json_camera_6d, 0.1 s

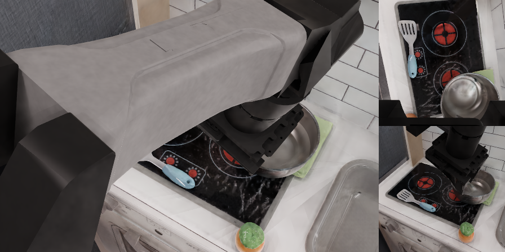R 82 31 585, -15 24 96, 65 -71 28, 39. Camera 610, 0 -53 -85
{"arm": {"position": [0.082, 0.031, 0.585], "rotation": [-0.744, -0.666, 0.054, 0.651, -0.706, 0.279], "gripper": 0.039}}

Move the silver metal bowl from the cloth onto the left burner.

{"arm": {"position": [0.080, 0.044, 0.615], "rotation": [-0.744, -0.666, 0.055, 0.651, -0.704, 0.282], "gripper": 0.039}}
